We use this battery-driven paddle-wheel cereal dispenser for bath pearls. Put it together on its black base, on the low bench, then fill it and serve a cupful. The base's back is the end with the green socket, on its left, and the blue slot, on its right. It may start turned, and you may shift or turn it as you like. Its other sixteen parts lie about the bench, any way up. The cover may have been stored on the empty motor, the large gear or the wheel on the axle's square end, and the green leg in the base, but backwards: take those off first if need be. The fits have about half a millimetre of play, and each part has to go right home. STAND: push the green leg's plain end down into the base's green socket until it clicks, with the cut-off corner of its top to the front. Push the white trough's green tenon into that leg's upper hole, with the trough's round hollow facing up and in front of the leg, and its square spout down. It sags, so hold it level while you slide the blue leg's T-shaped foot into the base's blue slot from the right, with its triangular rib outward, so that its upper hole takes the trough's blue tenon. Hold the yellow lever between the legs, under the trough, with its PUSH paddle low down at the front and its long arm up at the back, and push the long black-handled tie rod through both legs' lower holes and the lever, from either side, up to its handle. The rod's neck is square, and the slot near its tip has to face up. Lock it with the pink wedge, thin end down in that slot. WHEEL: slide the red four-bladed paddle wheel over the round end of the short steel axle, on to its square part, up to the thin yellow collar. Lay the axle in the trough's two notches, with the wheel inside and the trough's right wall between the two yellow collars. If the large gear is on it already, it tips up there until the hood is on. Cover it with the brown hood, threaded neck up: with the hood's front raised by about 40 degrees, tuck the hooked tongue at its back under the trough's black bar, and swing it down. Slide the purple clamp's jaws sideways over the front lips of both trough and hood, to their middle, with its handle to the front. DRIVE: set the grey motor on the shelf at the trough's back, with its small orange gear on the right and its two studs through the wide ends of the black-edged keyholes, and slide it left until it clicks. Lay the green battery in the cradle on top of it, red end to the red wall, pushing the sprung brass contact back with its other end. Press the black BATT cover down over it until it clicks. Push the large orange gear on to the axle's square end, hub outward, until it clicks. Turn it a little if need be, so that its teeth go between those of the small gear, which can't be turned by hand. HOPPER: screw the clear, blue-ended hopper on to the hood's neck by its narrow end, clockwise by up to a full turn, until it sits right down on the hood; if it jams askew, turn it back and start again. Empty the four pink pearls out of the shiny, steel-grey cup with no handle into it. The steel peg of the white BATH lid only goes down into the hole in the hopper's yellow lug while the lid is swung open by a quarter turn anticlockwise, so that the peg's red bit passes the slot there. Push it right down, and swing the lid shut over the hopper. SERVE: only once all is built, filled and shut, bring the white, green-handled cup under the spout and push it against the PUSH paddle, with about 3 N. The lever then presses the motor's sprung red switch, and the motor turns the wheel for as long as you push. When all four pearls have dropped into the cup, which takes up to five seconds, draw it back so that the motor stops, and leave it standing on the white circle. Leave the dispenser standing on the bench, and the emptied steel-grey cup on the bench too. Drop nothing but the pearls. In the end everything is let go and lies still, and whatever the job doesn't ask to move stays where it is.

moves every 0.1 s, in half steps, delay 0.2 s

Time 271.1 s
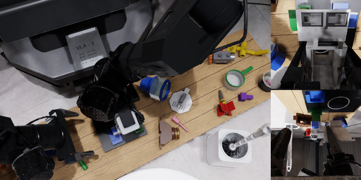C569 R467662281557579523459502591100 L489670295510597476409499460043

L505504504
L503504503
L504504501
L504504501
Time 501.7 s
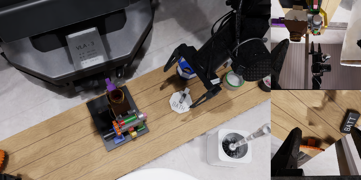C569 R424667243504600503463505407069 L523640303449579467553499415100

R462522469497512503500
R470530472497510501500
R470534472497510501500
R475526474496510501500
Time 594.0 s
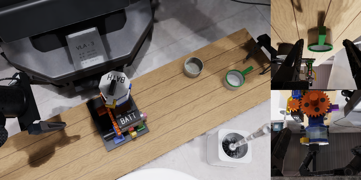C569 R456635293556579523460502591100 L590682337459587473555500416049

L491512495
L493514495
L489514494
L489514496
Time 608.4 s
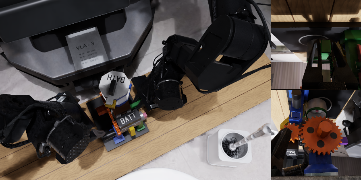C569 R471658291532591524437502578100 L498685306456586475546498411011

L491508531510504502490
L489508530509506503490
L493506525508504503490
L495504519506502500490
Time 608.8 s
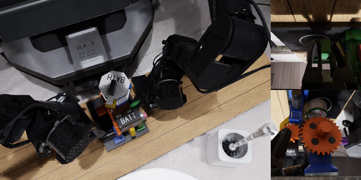C569 R471658291532591524437502578100 L498685306456586476546498411011

L497504514
L497502508
L499500504
hold
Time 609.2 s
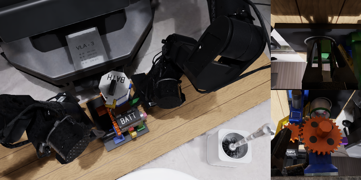C569 R471658291532591524437502578100 L497686308455587478545500411011

hold
hold
hold
hold
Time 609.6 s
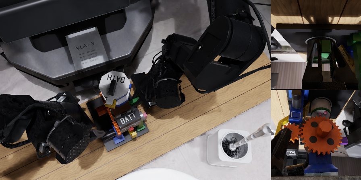C569 R471658291532591524437502578100 L497686309455587478545501411011

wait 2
L499502502495500507490
L501504503493500512490
L506508506493498514490
L512510507491496512490
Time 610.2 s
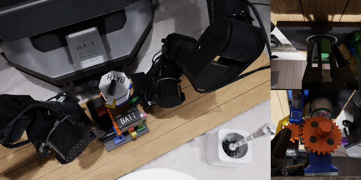C569 R471658291532591524437502578100 L496685309452585477544501410011

L511508504495498507490
L509506503
L507502498
L505502498
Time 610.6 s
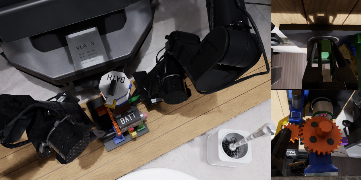C569 R471658291532591524437502578100 L497686310446580474545501411011

L505502498
L505502498
hold
hold
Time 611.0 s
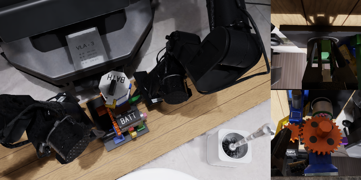C569 R471658291532591524437502578100 L497686310446580474545501411011

hold
hold
hold
hold
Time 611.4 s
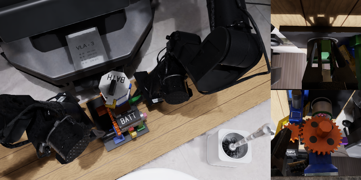C569 R471658291532591524437502578100 L497686310446580474545501411011

L497498497503500492490
L495496496505500487490
L492490493505500485490
L492490493507500488490
L491496495503500492490
L495504496
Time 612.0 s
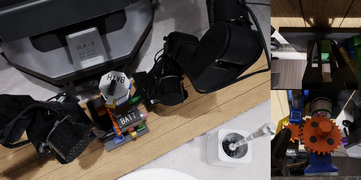C569 R471658291532591524437502578100 L498686310454585477545500411011

L496504501
L497504501
L497502501
L497502503
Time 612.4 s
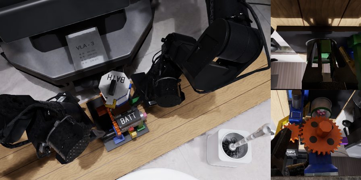C569 R471658291532591524437502578100 L497686309455586477545500411011

L497502503
L497502503
L499502504
L499502504
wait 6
L500500500502500501515
L500500500502500501515
L500500500500500500512
L500496494
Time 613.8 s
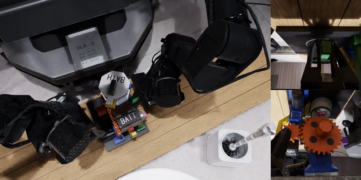C569 R471658291532591524437502578100 L497687309455587478545500411018

L499496496
L499496496
L499496496
L506486500
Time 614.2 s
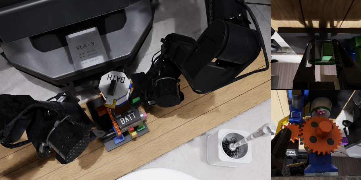C569 R471658291532591524437502578100 L497687309456587478545500411024

L511474504
L524454509
L532442512
L538434514
L539434516
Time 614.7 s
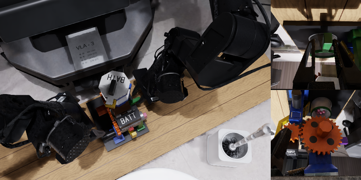C569 R471658291532591524437502578100 L499681311455587478545501411024

L526460511
L511484504
L504500501
hold
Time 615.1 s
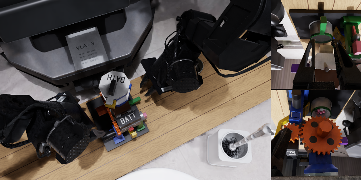C569 R471658291532591524437502578100 L504671313456587477546500411024

L504502501
L504502501
hold
hold
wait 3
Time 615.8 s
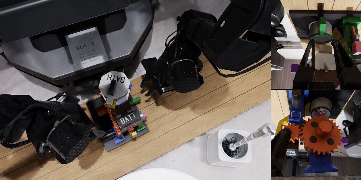C569 R471658291532591524437502578100 L505671313456587477546500411024

hold
hold
hold
hold
